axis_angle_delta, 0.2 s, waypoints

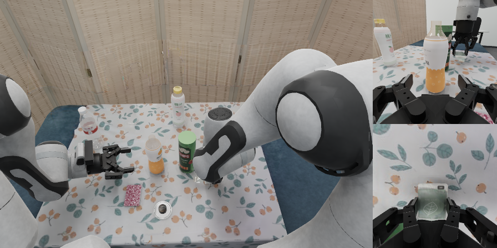R 397 -130 55, 1 -2 -100, -99 -13 -1, 49. L 456 181 104, 23 -95 -21, -97 -24 1, 85. Camera -82 3 832, 70 -5 -71, -7 -100 0

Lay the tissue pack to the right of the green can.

right position: 4.5 -2.8 -0.3; rotation: 0.12 0.08 0.99 8.0; gripper: 0.8
left rotation: -0.95 -0.27 0.16 0.1; gripper: 8.5
